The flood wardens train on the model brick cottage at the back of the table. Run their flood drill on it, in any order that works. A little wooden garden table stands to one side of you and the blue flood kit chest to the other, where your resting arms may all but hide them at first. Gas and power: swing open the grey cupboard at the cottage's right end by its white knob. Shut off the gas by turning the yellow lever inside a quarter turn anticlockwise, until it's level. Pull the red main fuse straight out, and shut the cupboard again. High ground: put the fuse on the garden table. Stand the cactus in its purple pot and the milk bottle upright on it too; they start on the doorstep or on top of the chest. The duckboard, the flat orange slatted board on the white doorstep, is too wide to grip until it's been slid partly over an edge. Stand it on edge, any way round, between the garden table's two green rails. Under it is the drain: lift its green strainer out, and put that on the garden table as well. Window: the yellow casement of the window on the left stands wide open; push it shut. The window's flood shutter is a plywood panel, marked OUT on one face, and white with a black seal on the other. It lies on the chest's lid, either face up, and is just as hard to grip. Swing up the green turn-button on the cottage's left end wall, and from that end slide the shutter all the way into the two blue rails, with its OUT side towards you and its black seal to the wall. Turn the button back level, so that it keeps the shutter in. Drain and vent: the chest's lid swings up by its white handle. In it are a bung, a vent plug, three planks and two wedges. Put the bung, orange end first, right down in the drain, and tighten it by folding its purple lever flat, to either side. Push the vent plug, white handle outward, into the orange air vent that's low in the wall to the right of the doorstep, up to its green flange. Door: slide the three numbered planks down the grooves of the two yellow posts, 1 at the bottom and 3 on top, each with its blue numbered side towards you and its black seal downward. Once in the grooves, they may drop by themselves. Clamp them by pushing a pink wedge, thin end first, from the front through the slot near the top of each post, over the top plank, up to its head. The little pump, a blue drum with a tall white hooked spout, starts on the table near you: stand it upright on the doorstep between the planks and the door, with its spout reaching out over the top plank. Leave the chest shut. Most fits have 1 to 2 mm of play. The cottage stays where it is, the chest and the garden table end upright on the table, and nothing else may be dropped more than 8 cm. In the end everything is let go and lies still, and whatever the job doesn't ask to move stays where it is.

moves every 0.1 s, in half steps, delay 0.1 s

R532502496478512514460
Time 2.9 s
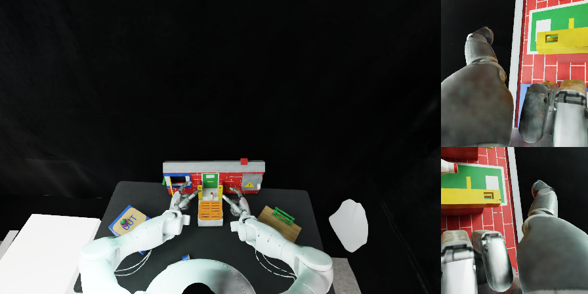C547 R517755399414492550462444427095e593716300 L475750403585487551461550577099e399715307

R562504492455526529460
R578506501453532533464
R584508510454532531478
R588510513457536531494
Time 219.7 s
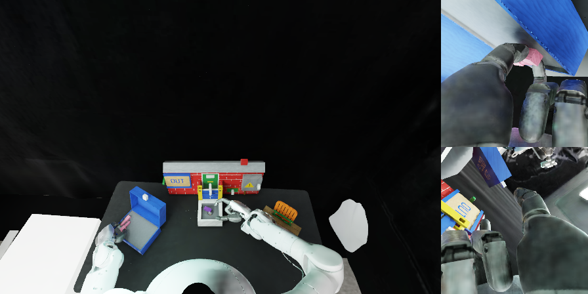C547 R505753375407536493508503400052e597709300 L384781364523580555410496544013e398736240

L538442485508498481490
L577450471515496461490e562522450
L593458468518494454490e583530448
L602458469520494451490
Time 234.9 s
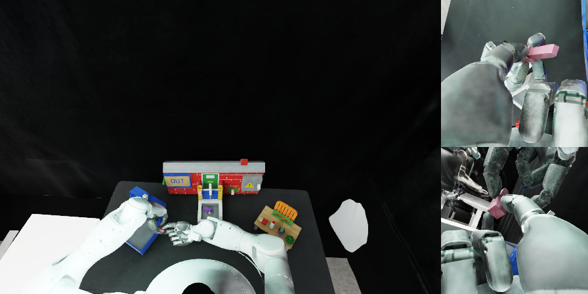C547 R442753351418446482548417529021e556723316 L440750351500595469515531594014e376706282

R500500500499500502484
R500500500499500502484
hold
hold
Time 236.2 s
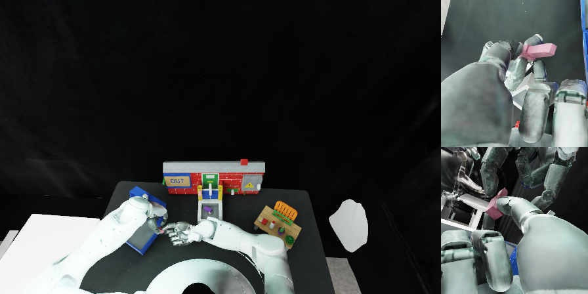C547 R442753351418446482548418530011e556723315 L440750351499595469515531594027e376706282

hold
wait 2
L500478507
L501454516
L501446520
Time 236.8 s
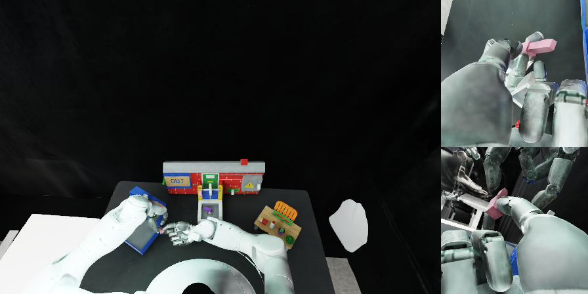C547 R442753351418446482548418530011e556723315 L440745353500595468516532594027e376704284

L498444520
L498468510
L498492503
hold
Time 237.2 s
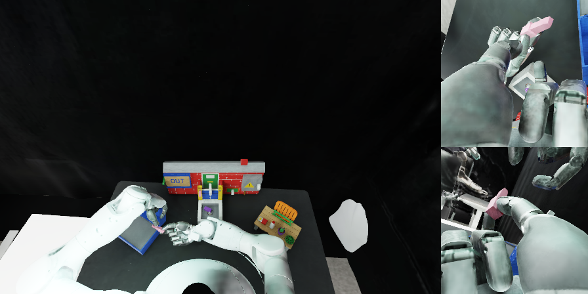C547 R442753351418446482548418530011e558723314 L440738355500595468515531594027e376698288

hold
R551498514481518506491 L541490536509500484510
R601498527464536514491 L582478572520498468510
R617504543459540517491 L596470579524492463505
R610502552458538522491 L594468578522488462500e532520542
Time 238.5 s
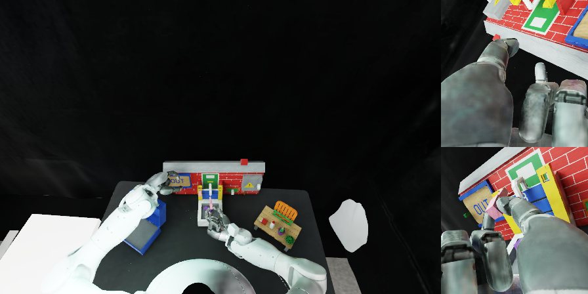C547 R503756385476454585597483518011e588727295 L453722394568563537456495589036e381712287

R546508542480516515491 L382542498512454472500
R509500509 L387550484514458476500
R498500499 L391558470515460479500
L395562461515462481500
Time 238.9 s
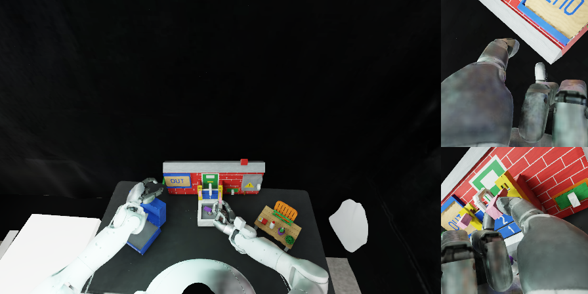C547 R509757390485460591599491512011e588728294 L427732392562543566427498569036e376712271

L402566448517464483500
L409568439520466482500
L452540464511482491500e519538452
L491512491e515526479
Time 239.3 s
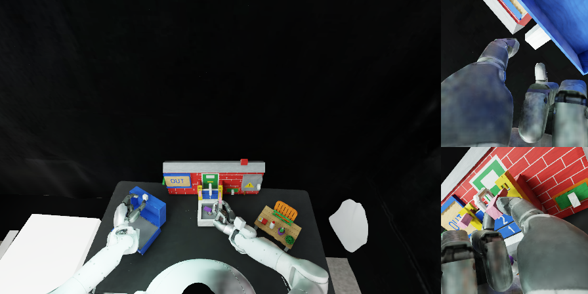C547 R508757390485460591599491512011e588728294 L410743382549528583414500551036e375713261

hold
hold
hold
R500498500500504503491
R500498503501506506491
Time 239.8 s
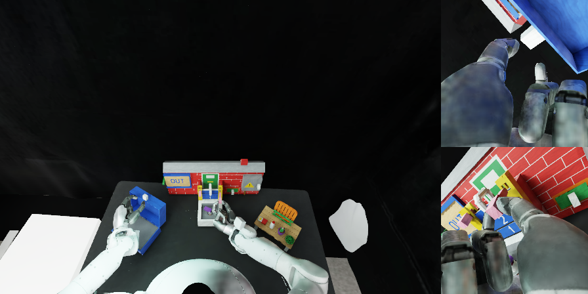C547 R508757390486460591599491511011e588728294 L410744382549527583414500551036e376716259

R500498507
R500498507
R501500508
R500500510
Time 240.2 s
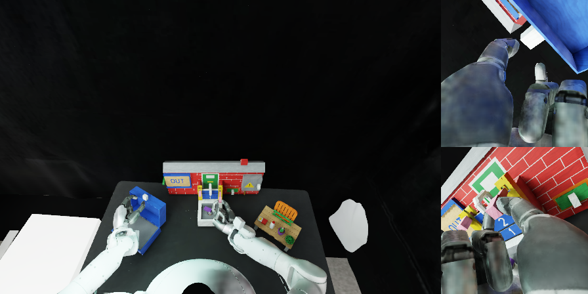C547 R508757391488460591599493510011e587728294 L410744382549527583414500551036e376716259

R499498509
R500498507
R501500506
hold
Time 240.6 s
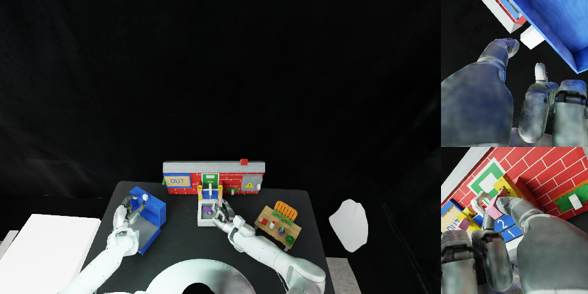C547 R508757393488459591599493510011e586728295 L410744382549527583414500551036e376716259

hold
hold
R501498513
R501498523
R500498524
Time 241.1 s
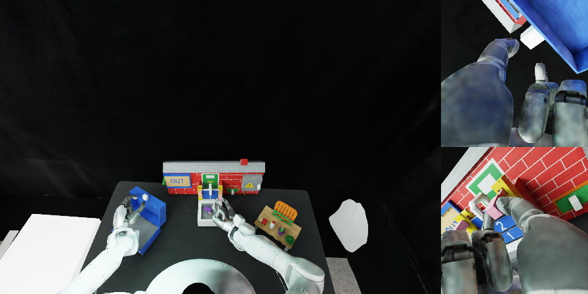C547 R508757395488460591599493510011e585729296 L410744382549527583414500551036e376716259

R500498524
R500498522
R500498517
R499498509
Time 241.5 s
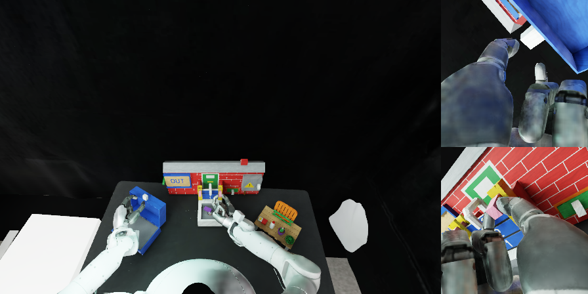C547 R508757400488460591599493510011e583729298 L410744382549527583414500551036e376716259

hold
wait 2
R500498503
R501498506
hold
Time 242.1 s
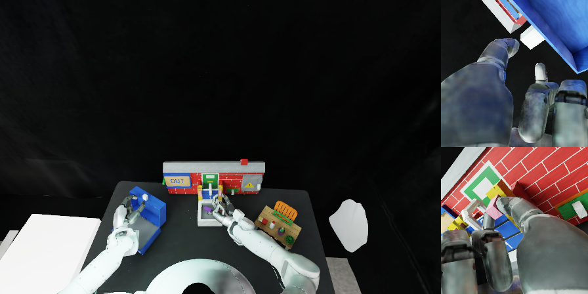C547 R508757400488460591599493510011e582729299 L410744382549527583414500551036e376716259

hold
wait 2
R502500501501502498519
R502500501501502498519
R499500502500500500513
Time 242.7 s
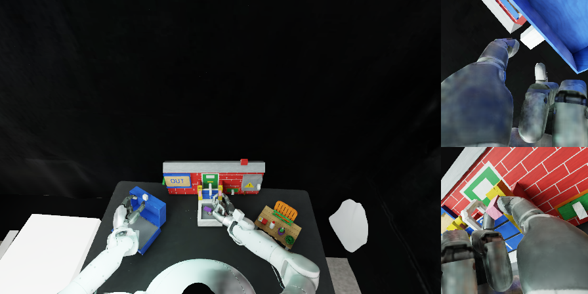C547 R508756401489459591599492509024e582728299 L410744382549527583414500551036e376716259

R498500499
hold
hold
hold
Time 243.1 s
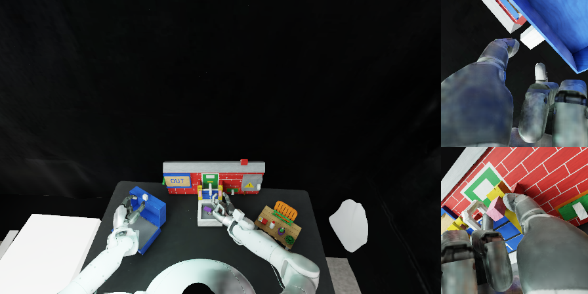C547 R508756401488459591599492509026e583729298 L410744382549527583414500551036e376716259

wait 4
R504512473
R508524447
R506518467
R502504494
hold
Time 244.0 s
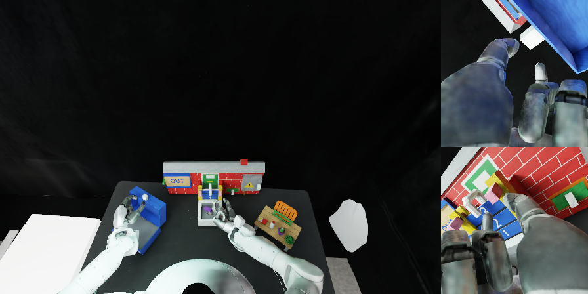C547 R509760394488460591599493509026e586729295 L410744382549527583414500551036e376716259

hold
R485484462484504499540
R467468425467508499540
R447468468464512506540
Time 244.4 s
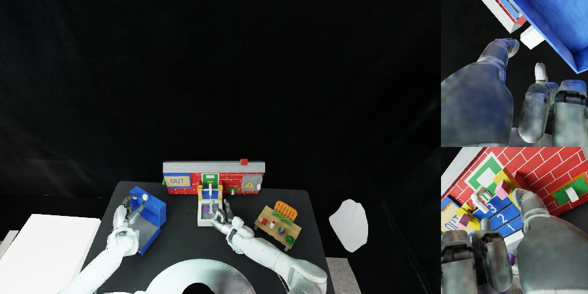C547 R505756386491472595600493507063e587729294 L410744382549527583414500551037e376716259

R429468521466514513529
R451478517484506509515
R486494502
hold
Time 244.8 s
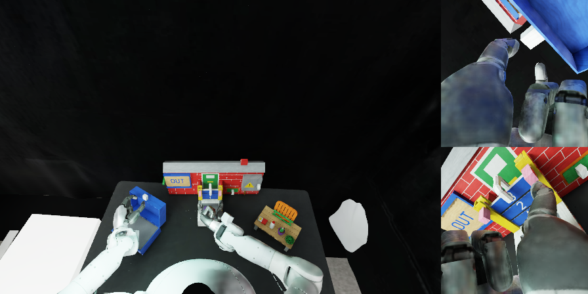C547 R496752388498485599600499502091e584729296 L410744382549527583414500551037e376716259

hold
hold
R501502513
R500506527
R498502523
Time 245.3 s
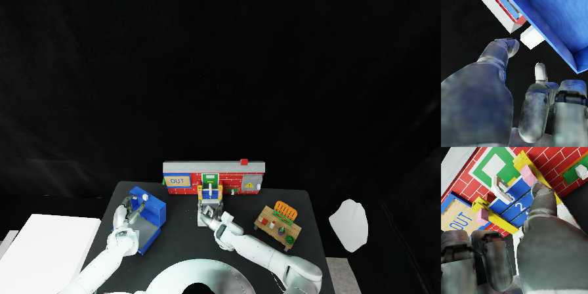C547 R496753391498485599600499502091e583729297 L410744382549527583414500551037e376716259

R499498516
R498496513
R498496510
R499498504
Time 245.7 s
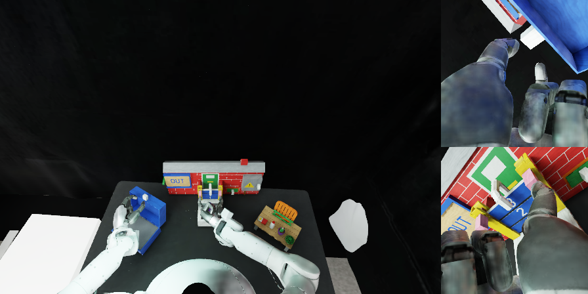C547 R496752394498485599600499502091e582729298 L410744382549527583414500551037e376716259

hold
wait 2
R500500503
hold
hold
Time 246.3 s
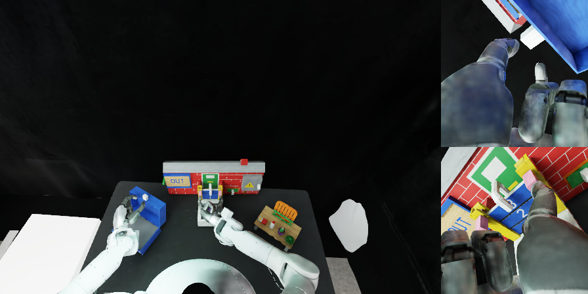C547 R496752395498485599600499502091e582729299 L410744382549527583414500551037e376716259

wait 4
R500500503
hold
hold
hold
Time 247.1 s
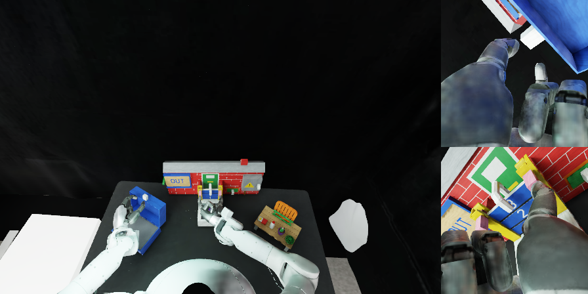C547 R496752395498485599600499502092e581729299 L410744382549527583414500551037e376716259

hold
hold
R500500503
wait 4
R500500497
R500500493
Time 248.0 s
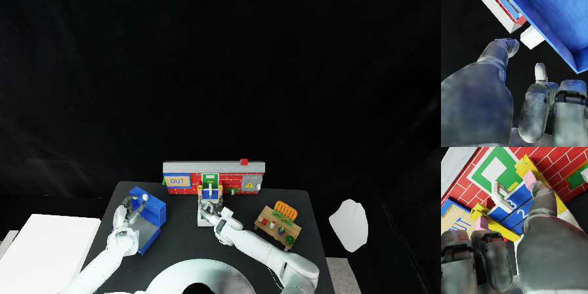C547 R496752395498485599600499502092e582729298 L410744382549527583414500551037e376716259

R501500471
R502500452
R502502448
R502502448
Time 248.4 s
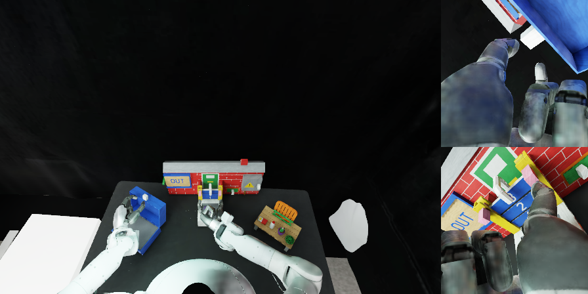C547 R496752386498485599600500502092e585729295 L410744382549527583414500551037e376716259

R501502471
R500502493
hold
hold
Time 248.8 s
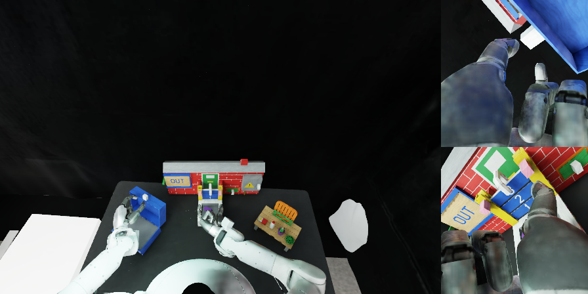C547 R496752383498485599600499502092e587729293 L410744382549527583414500551037e377717260

hold
L512508518
L524516536
L524512536
L520508531e535548512
L512504518e528534502
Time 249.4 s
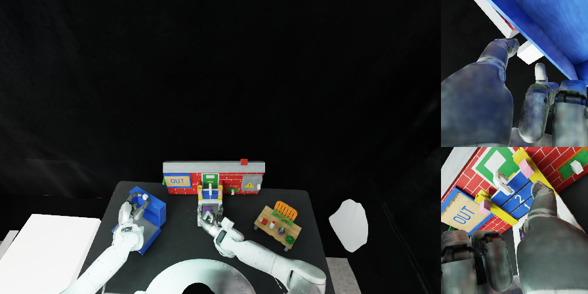C547 R496752383498485599600499502092e587729293 L415746389549528583414499551037e381722263

L503502502
hold
hold
L499500502500500500475
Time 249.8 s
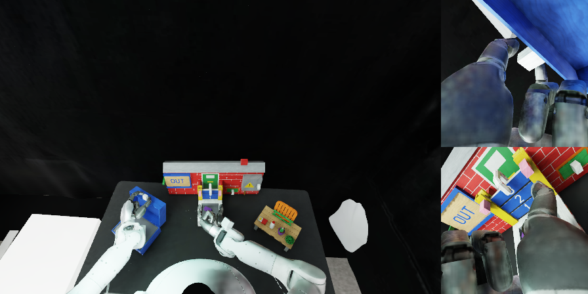C547 R496752383498485599600499502092e587729293 L415747389549528583414500551037e383725264

L499500502500500500475
L500500500500500500493
L500500500500500500494
L500500500500500500494
L500500500500500500494
L500500500500500500504
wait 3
L483494471497498500500
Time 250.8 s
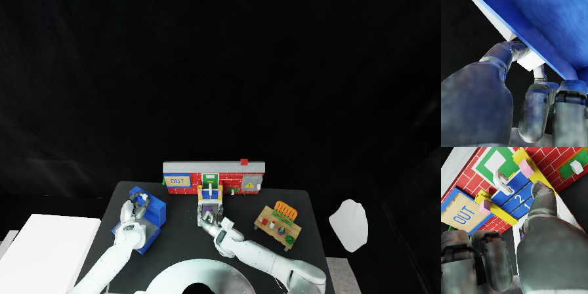C547 R496752383498485599600499502092e587729293 L415747390549528583414500551021e382723262

L465488442494498501500
L461494434493500503500
L461502434495500504500e484466432
L461512434495500504500e500482427
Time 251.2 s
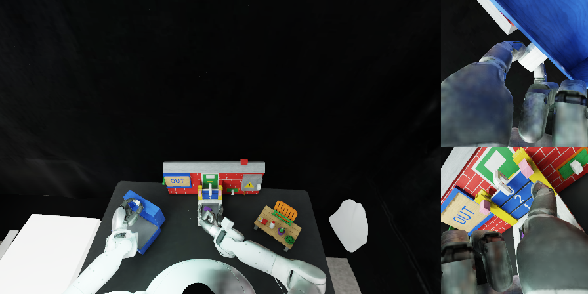C547 R496752383498485599600499502092e587729293 L407745376548532582414501551021e377715252

L459520432495500504500
L461528436493500503500
L465536439493500503500
L467544443493500503500e524508441
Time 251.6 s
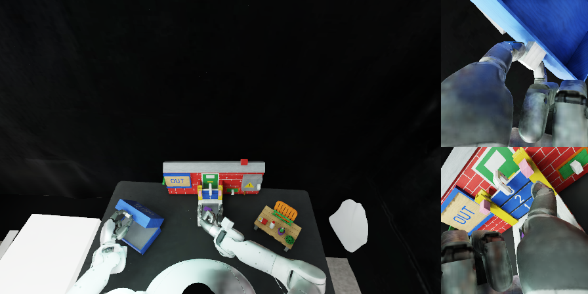C547 R496752383498485599600499502092e587729293 L399750362548536580414500551021e377711239

L467550445493500503500e531516446
L470560449493498503500
L475564456493498503500
L479570463
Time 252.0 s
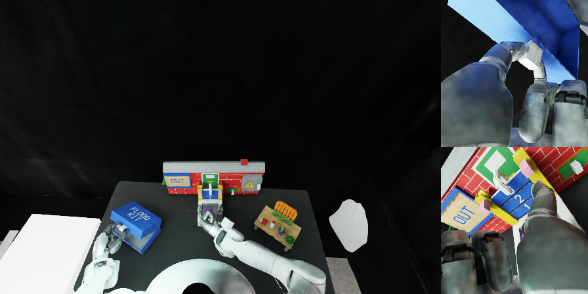C547 R496752383498485599600499502092e587729293 L393762352546540579414500551021e382713231

L483572469
L489564478e526536494
L493556485e526536498
L497548490
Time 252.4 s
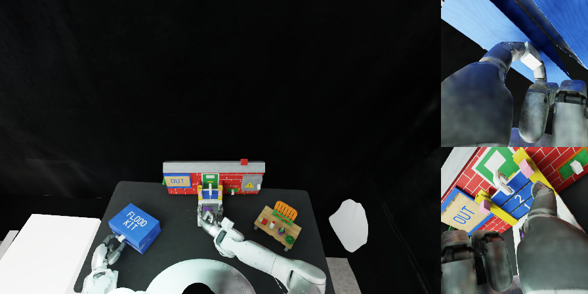C547 R496752383498485599600499502092e587729293 L390776346546541579414500551021e386719229

L497544493
L498524496
L501506498
hold
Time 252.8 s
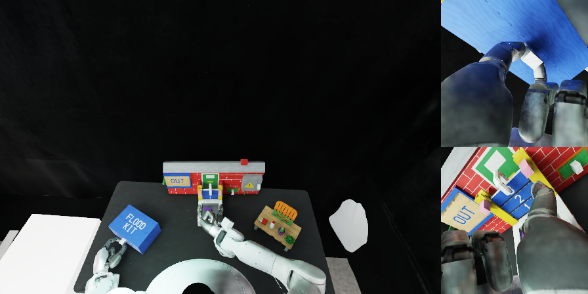C547 R496752383498485599600499502092e587729293 L389781346546540579414500551021e389723230

hold
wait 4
L501504498500500500520
L501504498500500500520
L501502498500500500511
